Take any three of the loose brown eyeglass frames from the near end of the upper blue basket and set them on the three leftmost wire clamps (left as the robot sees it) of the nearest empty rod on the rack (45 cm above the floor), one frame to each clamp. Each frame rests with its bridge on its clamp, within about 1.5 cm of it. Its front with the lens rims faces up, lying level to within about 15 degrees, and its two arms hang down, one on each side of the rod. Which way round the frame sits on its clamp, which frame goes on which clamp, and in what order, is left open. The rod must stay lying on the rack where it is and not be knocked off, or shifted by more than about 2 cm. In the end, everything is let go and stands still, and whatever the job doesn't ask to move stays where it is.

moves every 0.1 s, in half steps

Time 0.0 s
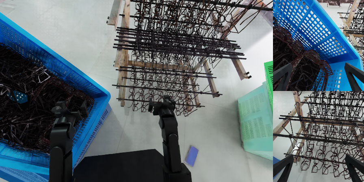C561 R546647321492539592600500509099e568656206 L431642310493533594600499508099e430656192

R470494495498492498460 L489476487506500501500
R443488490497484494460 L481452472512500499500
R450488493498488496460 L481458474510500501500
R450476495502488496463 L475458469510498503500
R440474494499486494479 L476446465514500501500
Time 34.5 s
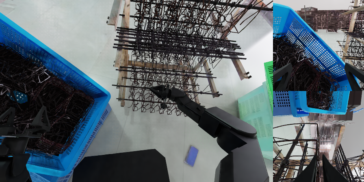C561 R534646336404502527499400500018e606600269 L413601286493498600600499507099e416650177

R500502504500500498517
hold
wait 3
R515500492
R526498481498500500500
R528476459490506501500
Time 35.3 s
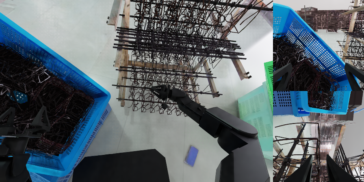C561 R536646335404503529497400502027e608598267 L413601286493498600600499507099e416650177

R525456438482512502500
R502430408473510505500
R481414397469510507500
R456406401469508509500
R440410417471510511500
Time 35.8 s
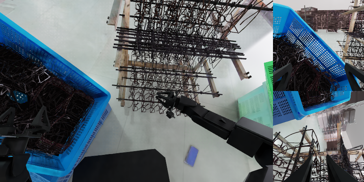C561 R538635319411514544498404528027e624584254 L413601286493498600600499507099e416650177

R422434437473508511500
R411456450475506509500
R425466470481504506500
R418474477483502508500
R418482491481506506500
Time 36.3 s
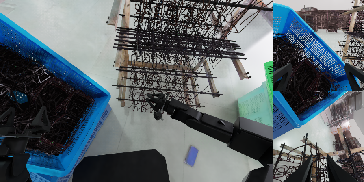C561 R522630314416522550505412547027e622583256 L413601286493498600600499507099e416650177

R410486491481504506500
R435478491491500507500
R439482492489500507500
R438490499482508502500
R414486497481506506500
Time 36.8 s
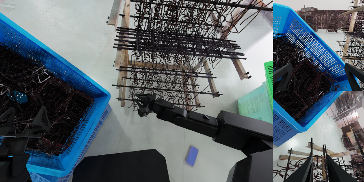C561 R507632314420530553510421560027e614588266 L413601286493498600600499507099e416650177

R430476493491500507500
R440478496491502507500
R441482506485510504500
R415482501483508506500
R436478501491502507500
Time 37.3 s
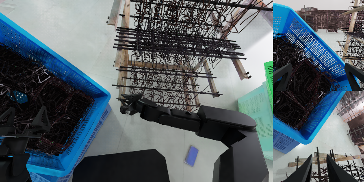C561 R490631313422535552514429569027e601594275 L413601286493498600600499507099e416650177

R447482506489504505500
R450492519484514500500
R422486516483512504500
R437480503489504507500
R450486513489506505500
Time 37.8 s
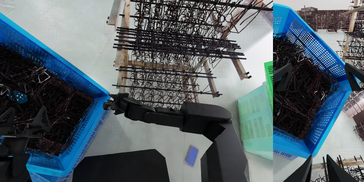C561 R475632313425542552519439577027e587599283 L413601286493498600600499507099e416650177

R451494523484514502500
R426488518483512504500
R441482506489506505500
R450488513490508503500
R449498523484514502500
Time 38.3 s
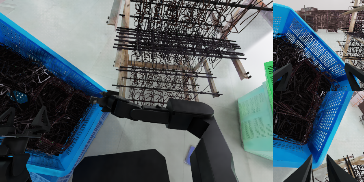C561 R464633315430548552525448582027e575602287 L413601286493498600600499507099e416650177

R426494518481512504500
R445488508487506505500
R456500517488510503500
R456514532482516502500
R431518527479514504500
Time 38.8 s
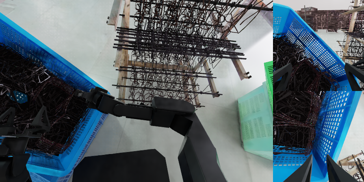C561 R447635318434555551534461586027e557605289 L413601286493498600600499507099e416650177

R448506513486508503500
R467524523486510501500
R474542535482514502500
R462556538478516502500
R468536517484510502500
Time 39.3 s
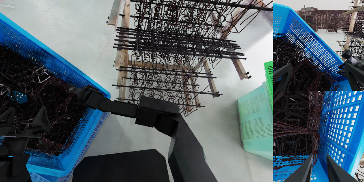C561 R436643322438562549541473587027e543607289 L413601286493498600600499507099e416650177

R476536522486508501500
R477542528486510503500
R477548532486512501500
R478542516486508503500
R488526515490506503500
